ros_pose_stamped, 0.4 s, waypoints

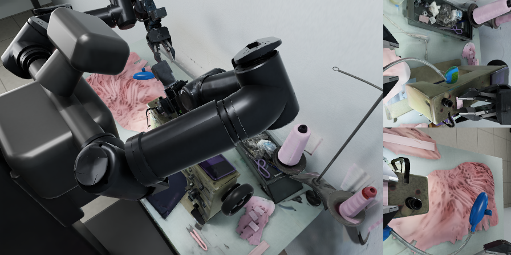R 285 67 288, 3 64 -77, 100 -4 1, 32. L 423 241 315, -14 -73 -67, -98 18 0, 37. Camera -43 -500 1012, 38 48 -79, 78 -62 0
right_pose: {position: {x: 0.2850, y: 0.0674, z: 0.2881}, orientation: {x: -0.677, y: -0.653, z: -0.248, w: 0.233}}
right_gripper: {position: 0.0323}
left_pose: {position: {x: 0.4227, y: 0.2407, z: 0.3154}, orientation: {x: 0.586, y: -0.700, z: 0.261, w: 0.315}}
left_gripper: {position: 0.0373}

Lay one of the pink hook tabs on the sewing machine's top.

right_pose: {position: {x: 0.2851, y: 0.0676, z: 0.2847}, orientation: {x: -0.677, y: -0.652, z: -0.247, w: 0.235}}
right_gripper: {position: 0.0460}
left_pose: {position: {x: 0.4226, y: 0.2404, z: 0.3152}, orientation: {x: 0.586, y: -0.700, z: 0.261, w: 0.315}}
left_gripper: {position: 0.0380}
